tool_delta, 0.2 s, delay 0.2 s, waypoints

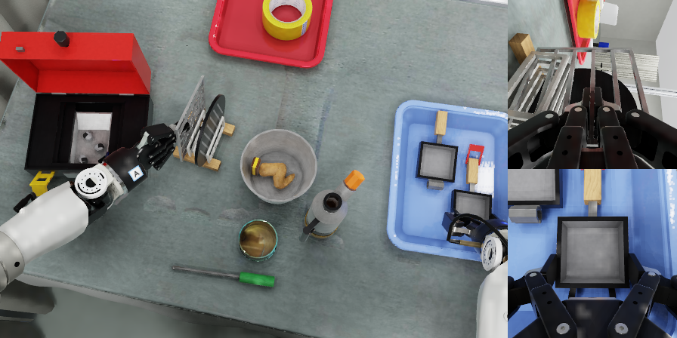R 435 1029 232, 7 84 53, 99 1 -16, 76. L -139 946 391, 71 16 69, 7 -98 16, 7. Camera 1052, 0 95 31, 100 0 0

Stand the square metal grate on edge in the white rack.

R499500502500501500510 L503495499504502497511
